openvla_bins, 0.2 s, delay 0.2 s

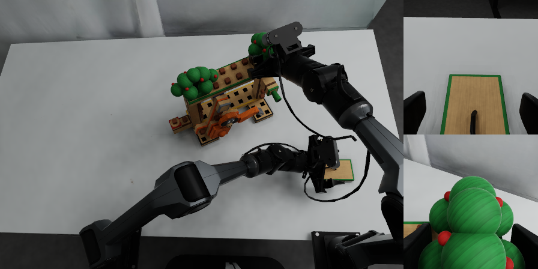R 161 -201 716, -31 -47 83, 92 -38 12, 73. L 384 92 826, 90 18 39, -2 93 -37, 86. Camera 869, -8 -37 -93

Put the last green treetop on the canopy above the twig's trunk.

128 127 128 133 129 127 82 128 128 128 128 128 128 217
